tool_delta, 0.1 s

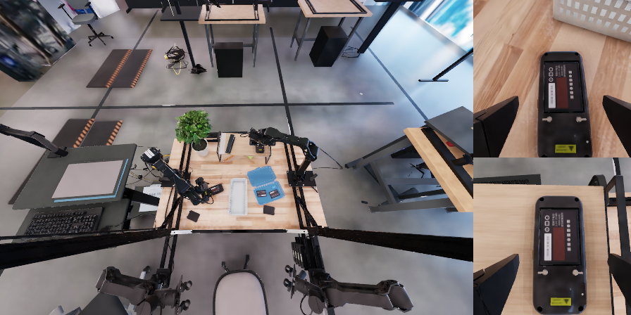R 175 833 533, 4 87 49, 100 -2 -5, 80. L -206 981 216, 58 77 25, 37 2 -93, 80. Camera 1051, -1 90 44, 100 1 0

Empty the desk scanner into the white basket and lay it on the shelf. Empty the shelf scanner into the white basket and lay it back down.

R500500500500500500500 L500500500
